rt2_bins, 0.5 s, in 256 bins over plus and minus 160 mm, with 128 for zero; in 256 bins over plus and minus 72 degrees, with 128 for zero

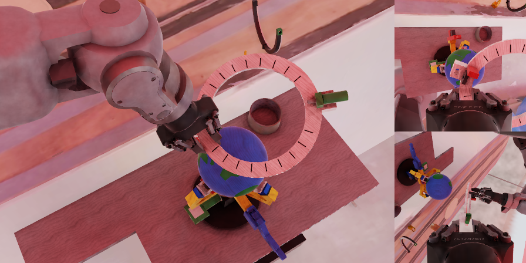R 403 -279 371, 13 94 -32, -38 34 86, 25. L 387 60 273, 15 -33 -93, 57 -74 35, 24. Camera 99 29 882, 45 8 -89, 18 -98 0

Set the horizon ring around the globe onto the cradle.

0 131 147 121 128 128 128 191 104 49 123 134 115 85 255
